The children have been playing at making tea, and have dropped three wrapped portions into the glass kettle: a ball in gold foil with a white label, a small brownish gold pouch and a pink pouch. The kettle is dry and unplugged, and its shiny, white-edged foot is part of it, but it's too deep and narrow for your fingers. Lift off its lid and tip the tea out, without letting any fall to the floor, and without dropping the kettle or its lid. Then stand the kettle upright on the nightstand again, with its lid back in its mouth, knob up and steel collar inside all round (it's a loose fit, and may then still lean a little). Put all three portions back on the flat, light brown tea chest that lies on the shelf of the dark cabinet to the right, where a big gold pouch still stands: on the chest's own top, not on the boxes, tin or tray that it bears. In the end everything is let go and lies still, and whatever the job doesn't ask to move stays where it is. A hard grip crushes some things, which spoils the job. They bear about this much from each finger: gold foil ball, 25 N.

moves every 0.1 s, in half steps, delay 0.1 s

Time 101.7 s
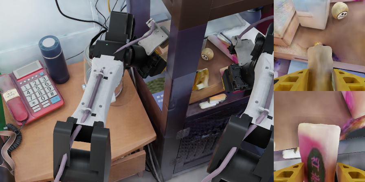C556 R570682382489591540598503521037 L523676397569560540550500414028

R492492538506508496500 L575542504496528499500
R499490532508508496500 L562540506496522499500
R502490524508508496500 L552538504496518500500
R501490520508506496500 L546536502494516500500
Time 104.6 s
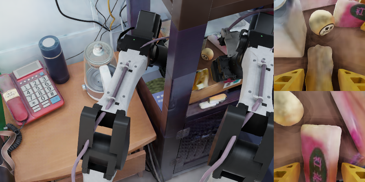C556 R567685391492589544598500519050 L538685400575560528535500406041

R505508493 L496512499
R504508495 L498510499
R502508494 L498510499
R506484479 L487492495
R509460463 L477474492
R519442449 L461464490501496503500
R533426444505500498500 L452452493504490500500
R541408458517498494500 L444444490505488498500
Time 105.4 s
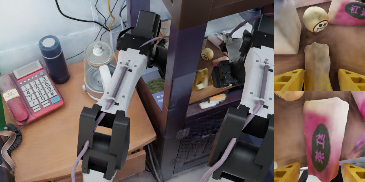C556 R569686381489594533599506515050 L537685396574562524534497406041

R537394469525494490500 L431436490506484496500
R527396478528492489500 L428428493510484495500
R520408482524490492500 L432422494512484496500
R516418487524490494500 L443418498515486495500
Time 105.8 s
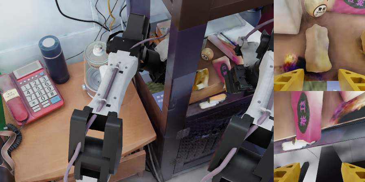C556 R574679374491594534599505513050 L530685394573563525538493408041

R510428495524490494500 L460414500517490494500
R505434504524490494500 L467406498519492494500
R499438508522490493500 L471402498520494492500
R499440508522492493500 L469402497520494492500
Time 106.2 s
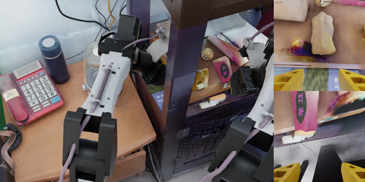C556 R576677372490593535599505514050 L525684393572564527541492409041

R499440508522494493500 L469404497520494492500
R499442508522494493500 L470404495519496494500
R500450506517494494500 L472404494519498494500
R499470504511496498500 L475404497522498493500
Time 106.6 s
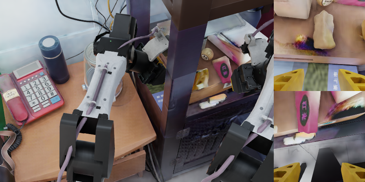C556 R576670373492591541599501517050 L522684391571565526543490410041

R499492502 L482400504524498492500
L486400503526498493500
L489400502524500492500
L489402502524500492500
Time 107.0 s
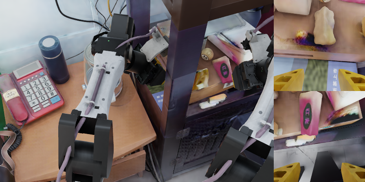C556 R575669373491590544598501518050 L521683391571565527543490410041

R502504501 L488402504526500493500
R502504501 L490406505524500492500
R502504501 L495428502519500494500
L499462502510500495500
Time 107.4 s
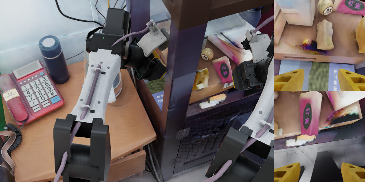C556 R575669373491590544598501518050 L520671392573560533543498410041

hold
L499514502
L499516504
L499516504
L499516502
L499516502
L499516502
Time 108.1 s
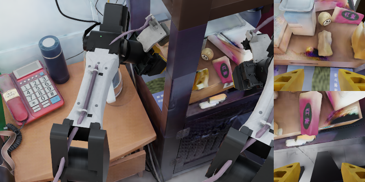C556 R575669373492590544598501518050 L520669392574558535543500410041

L499516502
L499516502
L499516502
L499516502
L499516502
L500514500
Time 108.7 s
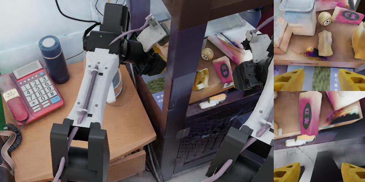C556 R576669373491590543598501518050 L520670392574558534543499410041

L500508500
hold
hold
hold
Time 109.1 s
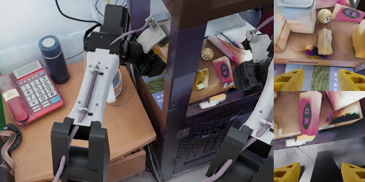C556 R576669373491590543598501518050 L520671392574559534543498410041

hold
hold
hold
hold
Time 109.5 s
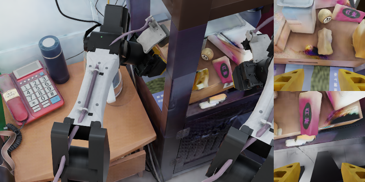C556 R576669373491590543598501518050 L520671392573559534543498410041

hold
hold
hold
hold
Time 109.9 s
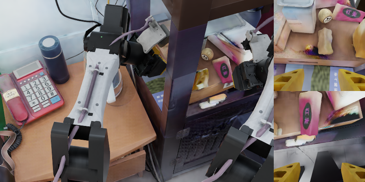C556 R576669373491590543598501518050 L520671392573559534543498410041

hold
hold
hold
hold
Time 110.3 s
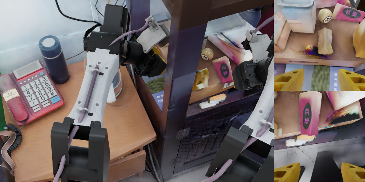C556 R576669373491590543598501518050 L520671392573559534543498410041

done
